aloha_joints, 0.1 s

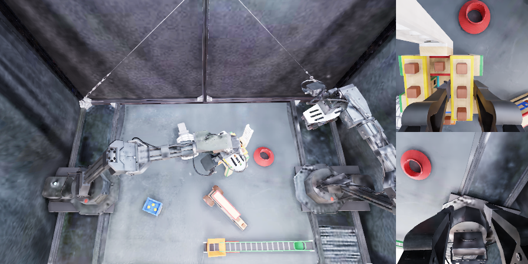R joints -70 -29 27 0 92 0, 192 -396 234, 0 0 -100, 35 -94 0, 39. L joints 9 39 -41 4 79 158, 102 -111 155, 11 -21 -97, -87 -50 1, 31. Camera -188 18 1056, 40 2 -92, 0 -100 -2
[0.153, 0.679, -0.720, 0.074, 1.379, 2.753, 0.52, -1.229, -0.506, 0.465, 0.008, 1.604, 0.002, 0.65]

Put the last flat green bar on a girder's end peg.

[0.160, 0.670, -0.686, 0.095, 1.350, 2.756, 0.00, -1.229, -0.506, 0.465, 0.008, 1.604, 0.002, 0.64]
